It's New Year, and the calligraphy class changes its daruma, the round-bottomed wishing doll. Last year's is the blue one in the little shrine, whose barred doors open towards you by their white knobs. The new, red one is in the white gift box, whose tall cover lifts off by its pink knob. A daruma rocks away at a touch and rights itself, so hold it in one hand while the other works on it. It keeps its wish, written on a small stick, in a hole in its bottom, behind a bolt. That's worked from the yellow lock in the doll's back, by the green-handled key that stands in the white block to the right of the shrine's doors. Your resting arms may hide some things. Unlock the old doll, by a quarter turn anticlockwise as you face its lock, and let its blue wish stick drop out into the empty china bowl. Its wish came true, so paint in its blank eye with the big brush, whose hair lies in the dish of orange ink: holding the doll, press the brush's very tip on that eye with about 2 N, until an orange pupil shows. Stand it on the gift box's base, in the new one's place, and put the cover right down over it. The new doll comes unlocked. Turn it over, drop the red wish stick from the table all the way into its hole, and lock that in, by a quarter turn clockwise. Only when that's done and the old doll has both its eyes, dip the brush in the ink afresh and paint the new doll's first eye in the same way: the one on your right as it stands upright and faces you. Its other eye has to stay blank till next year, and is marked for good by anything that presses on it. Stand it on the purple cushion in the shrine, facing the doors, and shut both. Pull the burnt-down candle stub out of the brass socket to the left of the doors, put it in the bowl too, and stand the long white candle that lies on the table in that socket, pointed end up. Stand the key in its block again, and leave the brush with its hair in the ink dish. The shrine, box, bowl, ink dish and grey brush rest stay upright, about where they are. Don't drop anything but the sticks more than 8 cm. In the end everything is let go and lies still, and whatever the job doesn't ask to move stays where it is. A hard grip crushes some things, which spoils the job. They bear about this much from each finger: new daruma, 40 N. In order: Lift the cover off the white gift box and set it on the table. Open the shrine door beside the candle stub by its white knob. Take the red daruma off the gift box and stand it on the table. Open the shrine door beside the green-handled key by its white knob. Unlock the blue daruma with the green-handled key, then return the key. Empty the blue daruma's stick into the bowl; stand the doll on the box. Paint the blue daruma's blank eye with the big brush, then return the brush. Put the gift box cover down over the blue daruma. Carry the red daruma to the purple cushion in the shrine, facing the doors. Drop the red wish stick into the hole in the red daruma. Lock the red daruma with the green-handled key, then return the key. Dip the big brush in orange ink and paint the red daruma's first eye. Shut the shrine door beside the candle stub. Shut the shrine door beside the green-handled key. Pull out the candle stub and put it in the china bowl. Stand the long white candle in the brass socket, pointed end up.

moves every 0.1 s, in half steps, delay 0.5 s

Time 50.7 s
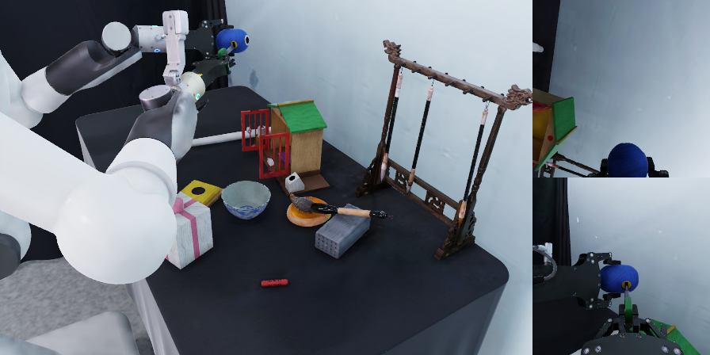C533 R477576496535489593592485463009e459579356 L482574516592512536499406534056e354605499

R504498511
R504498511
R504498511
R500500500 L500502496
R500500500 L502504492
L502504492
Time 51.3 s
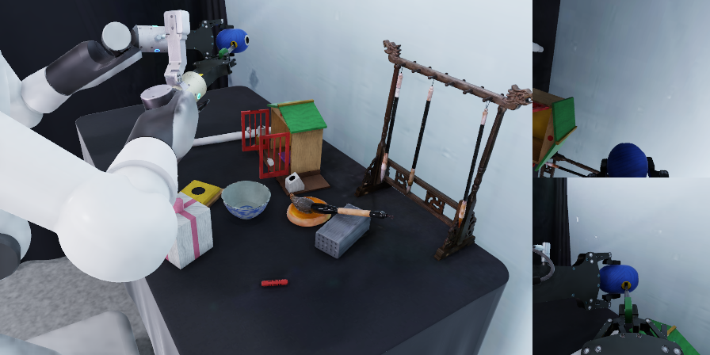C533 R477576498535489593592485463009e459579356 L482573517592512537499406534056e354605499

R500500500 L501504494
R499500497 L501504494
R498500495 L501504494
R498500495 L503502495
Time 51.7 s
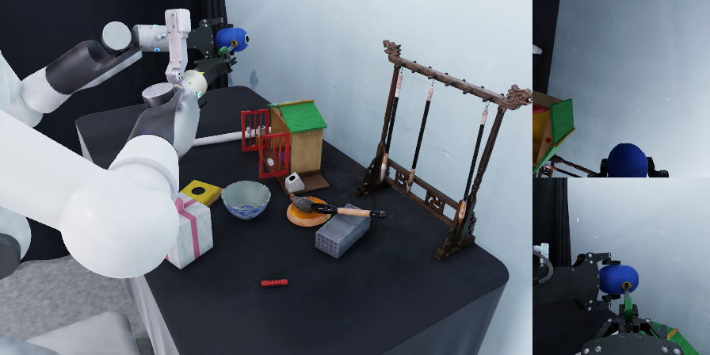C533 R477575499535489593592485464009e459579358 L482573517592512537498406534056e354605499

R499502497 L503504495
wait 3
R497502497
R497502492
R493502486
